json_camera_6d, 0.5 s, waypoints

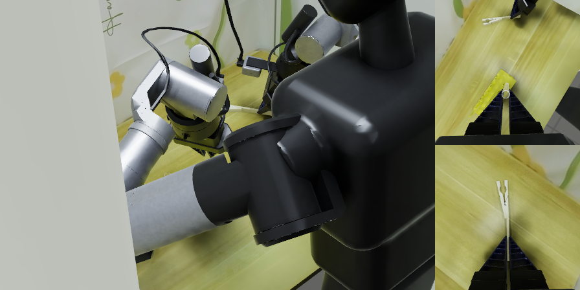R 103 -85 1731, -47 49 73, 22 -74 63, 6. L -20 15 1427, 14 35 93, 95 23 -22, 14. Camera 1198, 0 -70 -72
{"right": {"position": [0.103, -0.085, 1.731], "rotation": [-0.853, -0.459, -0.248, 0.215, -0.743, 0.634], "gripper": 0.006}, "left": {"position": [-0.020, 0.015, 1.427], "rotation": [0.287, -0.911, 0.297, 0.948, 0.226, -0.223], "gripper": 0.014}}

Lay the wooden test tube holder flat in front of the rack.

{"right": {"position": [0.107, -0.098, 1.706], "rotation": [-0.853, -0.462, -0.243, 0.216, -0.736, 0.642], "gripper": 0.000}, "left": {"position": [-0.021, 0.041, 1.456], "rotation": [0.287, -0.910, 0.301, 0.948, 0.225, -0.224], "gripper": 0.028}}
